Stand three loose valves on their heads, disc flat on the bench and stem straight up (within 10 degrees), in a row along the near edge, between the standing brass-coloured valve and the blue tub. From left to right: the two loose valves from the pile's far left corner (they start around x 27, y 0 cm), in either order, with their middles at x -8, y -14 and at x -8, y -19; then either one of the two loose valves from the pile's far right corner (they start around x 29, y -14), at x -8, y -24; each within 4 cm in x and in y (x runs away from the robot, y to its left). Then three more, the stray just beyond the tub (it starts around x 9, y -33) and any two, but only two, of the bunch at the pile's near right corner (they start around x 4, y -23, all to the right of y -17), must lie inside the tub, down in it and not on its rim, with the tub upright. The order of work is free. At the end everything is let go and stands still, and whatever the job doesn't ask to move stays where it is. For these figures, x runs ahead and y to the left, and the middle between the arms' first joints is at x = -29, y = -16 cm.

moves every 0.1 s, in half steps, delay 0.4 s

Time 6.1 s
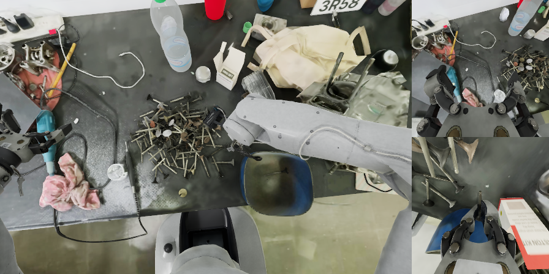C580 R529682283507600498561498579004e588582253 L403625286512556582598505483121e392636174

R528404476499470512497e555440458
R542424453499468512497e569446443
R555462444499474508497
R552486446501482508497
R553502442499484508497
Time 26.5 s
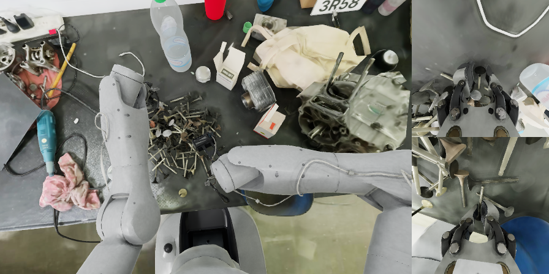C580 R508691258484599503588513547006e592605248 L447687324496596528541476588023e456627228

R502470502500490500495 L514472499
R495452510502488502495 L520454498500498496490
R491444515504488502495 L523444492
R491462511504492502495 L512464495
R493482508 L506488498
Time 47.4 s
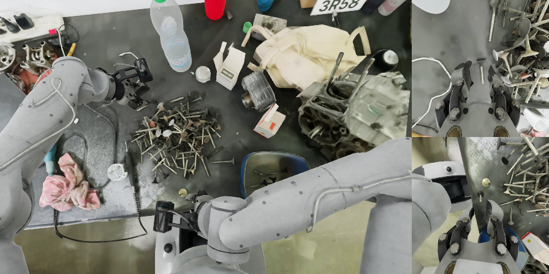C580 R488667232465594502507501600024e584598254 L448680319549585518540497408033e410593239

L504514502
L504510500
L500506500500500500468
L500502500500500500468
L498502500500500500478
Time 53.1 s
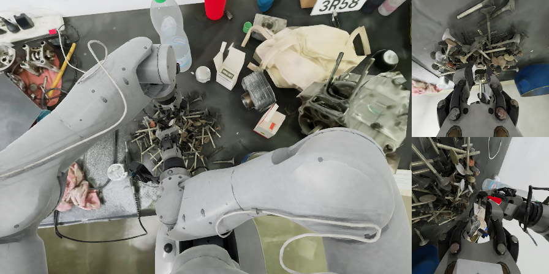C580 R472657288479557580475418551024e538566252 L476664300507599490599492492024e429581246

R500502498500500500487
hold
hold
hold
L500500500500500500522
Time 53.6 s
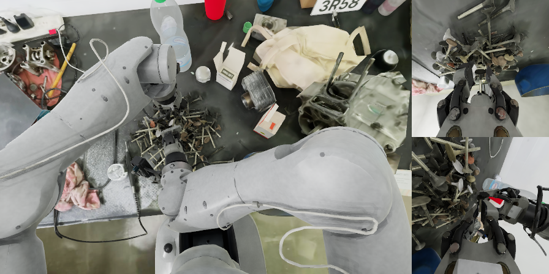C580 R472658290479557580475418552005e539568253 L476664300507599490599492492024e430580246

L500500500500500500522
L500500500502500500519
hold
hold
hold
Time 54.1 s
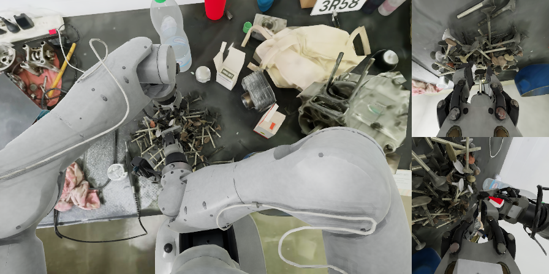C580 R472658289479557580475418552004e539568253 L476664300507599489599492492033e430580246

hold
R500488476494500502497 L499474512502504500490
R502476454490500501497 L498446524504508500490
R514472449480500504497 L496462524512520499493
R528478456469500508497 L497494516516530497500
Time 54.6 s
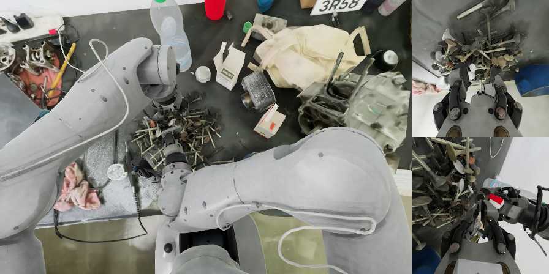C580 R472658289479557580475418552004e539567253 L476664300507599490599492492044e429579246

R537482459463500509497 L498512504516534497500
R537486457463502509497 L498512506516534497500
R536494451463502509497 L498512506516534497500
R532502446463502509497 L499514508518534497500
R535510443461502507497 L501516512518534497500
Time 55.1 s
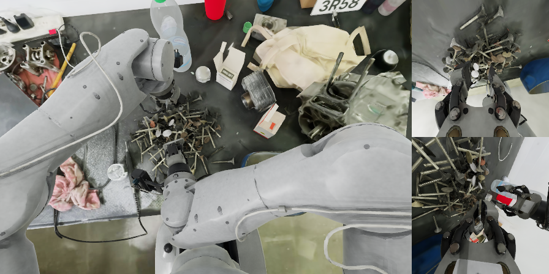C580 R476655276476572565477431568004e550565254 L475659304508600499596492472035e427576245

R535514439461502507497 L503518514516534497500
R535516439463504507497 L507522519516532497500
R533520436463504507497 L509524519514532497500
R521514460476504504497 L505518510508520499500
R523514460478504504497 L505516514510518499500
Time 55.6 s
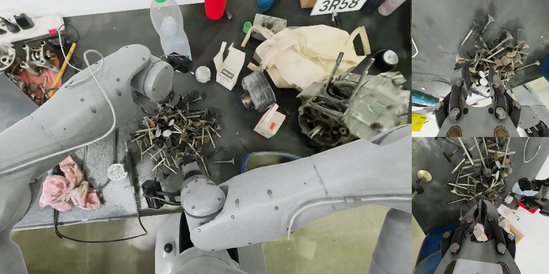C580 R484656263472587541481453586004e568567256 L475662307512599510584496445035e423575244

R528520446474504504497 L511520519512526497500
R528520452476504504497 L509520515510520499500
R528522452476504504497 L509518515510518499500
R532526444474504504497 L513518517512524499500
R535528443474504502497 L509520517510522499500
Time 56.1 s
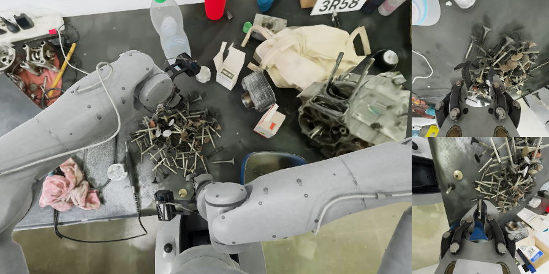C580 R490661249469593519485476596004e581572254 L477666311518597518568501427035e422576244

R525538460482504501497 L509520517508520499500
R514544477490504501497 L509518517508518499500
R511544485494502500497e506536498 L509516513508516499500
R509536489494502500497e506530498 L507512509506512500500
R507528489494502500497 L506510506504510500500
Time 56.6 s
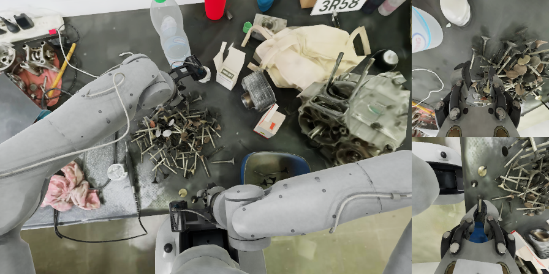C580 R497667236466594500488496599004e590579252 L479670316523594524553508415035e424579245

R504516494 L507512509506512498500e502518500
R504506498 L507512511506512498500e502520500
L510512507504510498500
L507508509504508498500
L508510507504508498500
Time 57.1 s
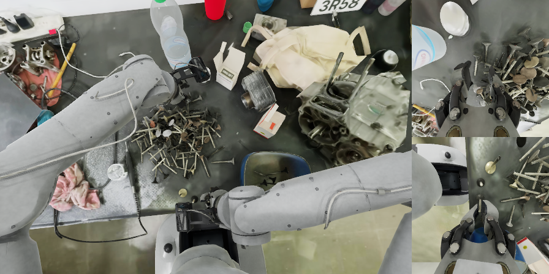C580 R499675233465594496489500599004e591585252 L481673319527593526542513410035e426581245

L505510508504508500500
L508510507504510500500
L506506502502506500500
L500504500
hold
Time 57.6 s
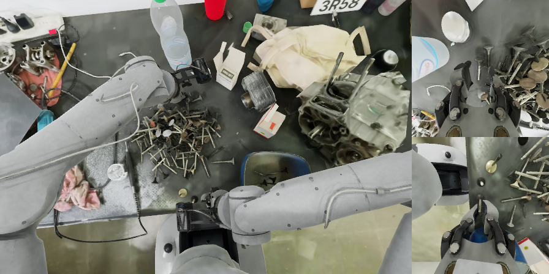C580 R499676233466594496490501599004e592585252 L482675321530591528534517408035e427584245

hold
L502504498
L502504496
hold
hold
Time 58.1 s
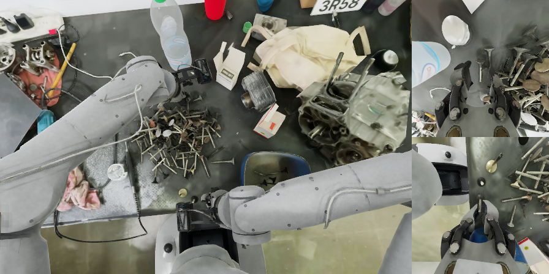C580 R499676233466594496490501599004e592585252 L483676322531591528531518407035e428585245

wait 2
R500506502 L521506494501506488500
R500512502 L543512485502514476500
R500512498 L549526492500510480500
R500510494 L544536503499504490500
R498508496 L541538511
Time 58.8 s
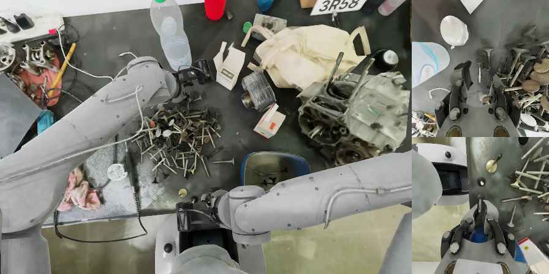C580 R499676233466594496490501599004e592585252 L483676322533590528530518406035e429586245

R498506498 L537538513
R500506498 L523530510
R502506498 L510522505
R502506496 L500512502
R502506496 L498504502
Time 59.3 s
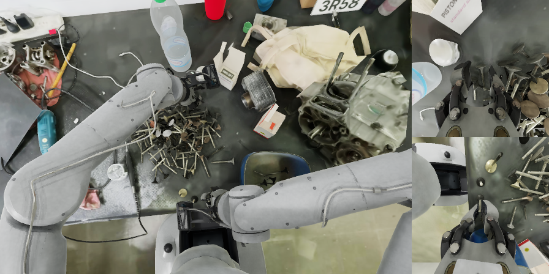C580 R499677233465594496489500599004e591586252 L493683322544586526527515405035e434593245

R502506496498500498521 L502500500502500500465
R502506496498500498521 L502498500502500500465
R502504496500500500516 L502498500500500500477
L500498502500500500477
L500498502500500500477
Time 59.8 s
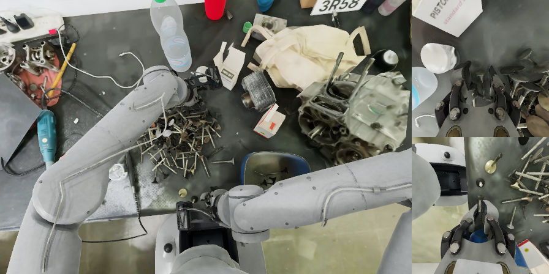C580 R499678233465594496489500599006e591586252 L495687323544586526527515405029e439598245

hold
hold
R500488500 L514490497502502496490
R500476500 L526480496505504490490
R498456504 L529474492503504488490
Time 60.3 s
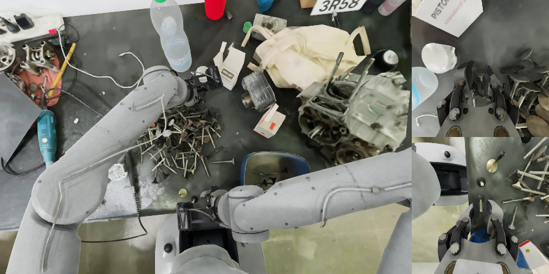C580 R499678233465594496489500599024e591586252 L495687323544586526527515405024e439597245

R498448506 L519476493503500492490
R498450506 L516480495502500494490
R498462504 L514484495
R498478504 L510482497500498496490
R498492504 L508478497e478496498
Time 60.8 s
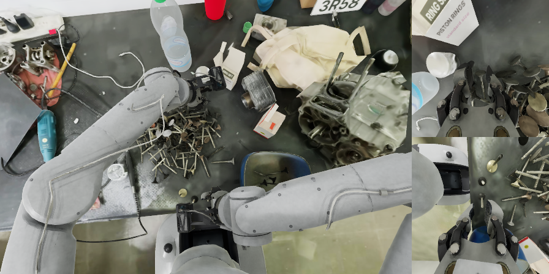C580 R499673232466594495490501599024e592584251 L499684322548583527526516405024e437596245

L504480494502498496490e476496498
L508484495
L504488494
L504486498500498498490
L502486498
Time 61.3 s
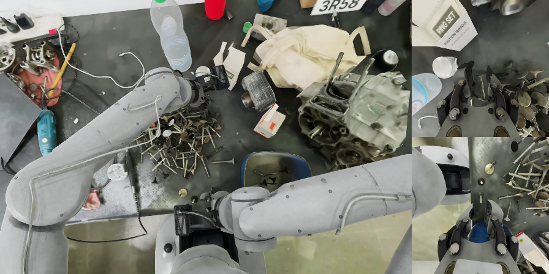C580 R499667233465594496490501599024e594581250 L502680321550581529528517405024e433594245

L504488496
L502490498
L500494500
hold
hold
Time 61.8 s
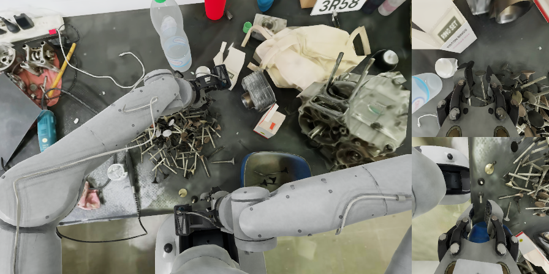C580 R499667233465594496489500599024e593581250 L503677319552580530529516406024e431592245

hold
R489478517510496497500 L493486489488490501490
R477456534520494496500 L488472477478480502490
R474458530520494498500 L491470483484486501490
R474458530520492498500 L492474479482486501490
R473452536525490494500 L488476473476482502490
R478460528520492498500 L494476479484486503490
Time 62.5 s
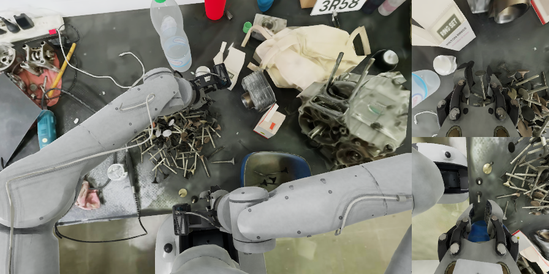C580 R498665235467594500488496599024e592579251 L503675317550582528534511407024e430591245

R476460528520492498500 L492478479482486503490
R475452536525492494500 L488482469476482502490
R478462528520492498500 L491484481484486501490
R478462528522490498500 L492486475482486501490
R475456536527490494500 L489488465474480502490
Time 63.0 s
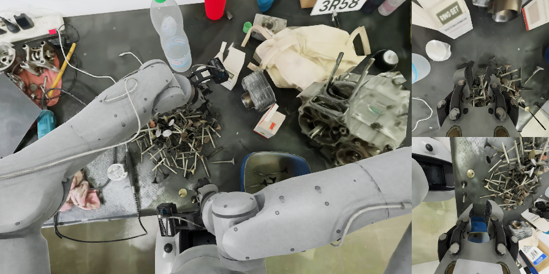C580 R492653244470594516480477595024e583569253 L500668311544588518548494413024e426586245

R470452544531488494500 L487486463470476504490
R472458544531486494500 L487488461472476504490
R484478525518492497500 L489488463472476502490e488512497
R496494506506498498500 L487490461470478502490e488514497
L491492459470476502490
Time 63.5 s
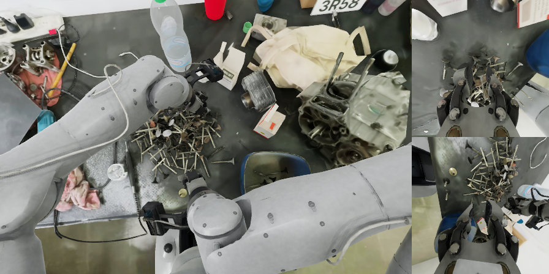C580 R487643253471590533473460587024e576562253 L497665304540591507562479424024e425585245

L487492461470476502490
L487492459470478502490
L487494461470476502490
Re498488496 L489494459470476502490
Re498486494 L489496459470476502490
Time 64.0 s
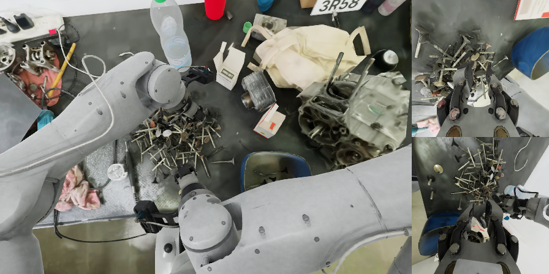C580 R483638257471586541468451581024e573557252 L494662294537592491577464447024e422586244

L489496459470476504490
L487496459470476504490
L489496459470478502490
L489496461472478502490
L494498475484486501490e488490497
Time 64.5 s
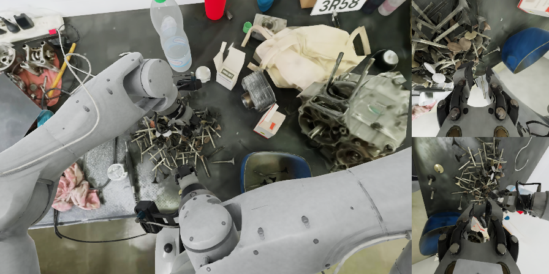C580 R484639257471587541468451581024e572556251 L491660285539588475586455477024e419587243

L494498477484488499490e490488497
L490498477482486503490
L488500477482486503490
L495502486490492501490
L497502488492494501490
